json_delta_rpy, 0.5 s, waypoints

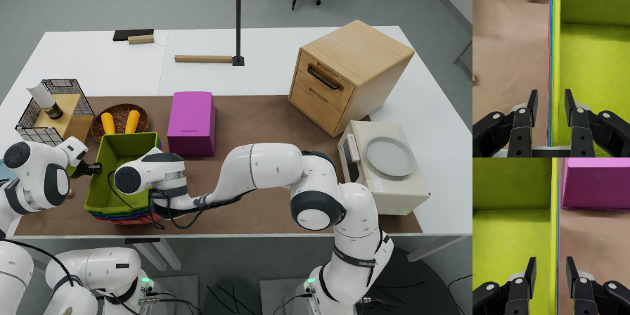R 359 279 209, 60 12 -79, 8 -99 -9, 35. L 342 492 209, 41 -5 -91, 7 -99 9, 34. Camera -192 -17 1078, 56 -1 -83, -2 -100 0

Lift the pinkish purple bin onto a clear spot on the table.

{"right": {"position": {"x": -14.3, "y": -21.9, "z": 51.2}, "rotation": {"roll": 3.3, "pitch": -0.4, "yaw": -0.6}, "grip": 0.38}, "left": {"position": {"x": 2.3, "y": -2.6, "z": 55.7}, "rotation": {"roll": 0.9, "pitch": 1.5, "yaw": 0.2}, "grip": 0.39}}
